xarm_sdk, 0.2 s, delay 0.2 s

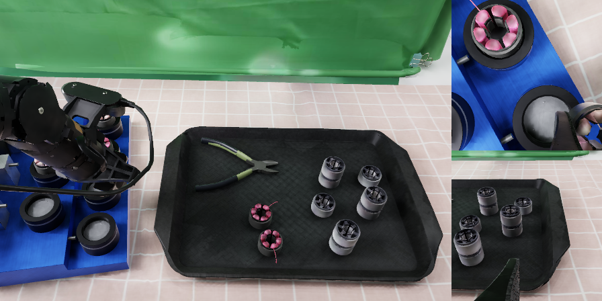R 174 -293 138, 95 2 -31, 3 -100 0, 100. L 363 189 91, 37 -15 -92, -35 -94 1, 35. Camera 17 28 521, 68 -2 -73, 0 -100 2
right.set_servo_cartesian([174.4, -293.5, 138.3, -179.5, -72.0, 1.0])
right.set_gripper_position(850)
left.set_servo_cartesian([363.2, 188.8, 90.7, 179.6, -23.6, -20.5])
left.set_gripper_position(297)

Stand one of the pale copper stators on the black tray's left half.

right.set_servo_cartesian([174.4, -293.5, 138.5, -179.6, -72.0, 1.0])
left.set_servo_cartesian([324.3, 73.3, 94.1, 179.9, -24.9, -49.2])
left.set_gripper_position(208)
